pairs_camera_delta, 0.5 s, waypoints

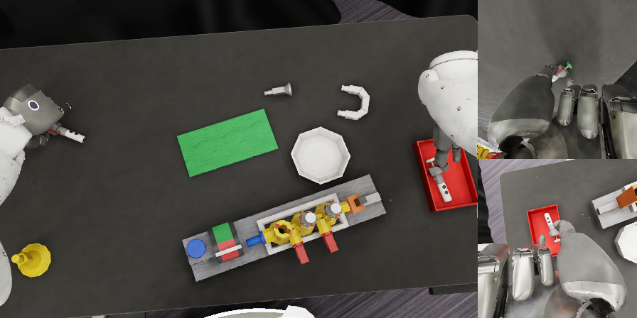R 417 7 896, 14 89 43, -75 38 -54, 34, tips -51 -76 200, -47 -118 198, -28 -76 99, -8 -78 92, 10 -84 81. L -399 -72 966, -32 10 94, 38 -90 22, 35, tips -46 77 200, -43 121 200, -19 77 101, 2 79 94, 19 86 84. Camera 956, 0 -25 -97

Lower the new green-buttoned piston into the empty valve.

R: position x=+0 y=+0 z=+0 grip=+3 thumb thumb_x=+0 thumb_y=-1 thumb_z=+0 index index_x=+0 index_y=+0 index_z=+0 | L: position x=+0 y=+7 z=+24 rotation rx=-0.1 ry=-0.1 rz=+0.0 grip=+3 thumb thumb_x=+0 thumb_y=+1 thumb_z=+0 index index_x=+0 index_y=+0 index_z=+0
